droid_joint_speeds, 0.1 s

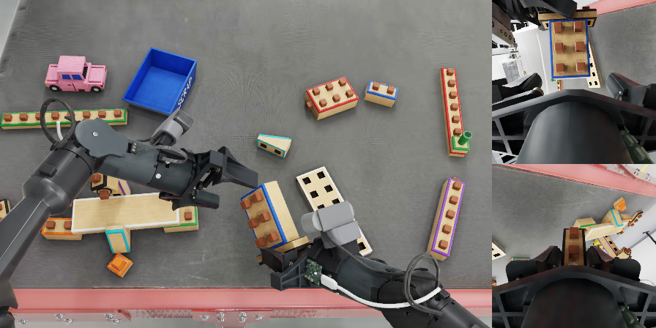R joints 33 55 -30 31 23 -4, 205 -92 145, 47 60 -65, -39 80 45, 31. L joints -17 97 -76 -62 68 8, 290 -11 189, -6 -85 -53, 7 52 -85, 85. Camera -6 -4 840, 46 -5 -88, -4 -100 3

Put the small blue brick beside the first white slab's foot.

[-0.01, 0.01, -0.01, -0.01, 0.02, 0.01, 1.00, -0.01, 0.02, -0.03, 0.00, 0.00, -0.04, 0.00]
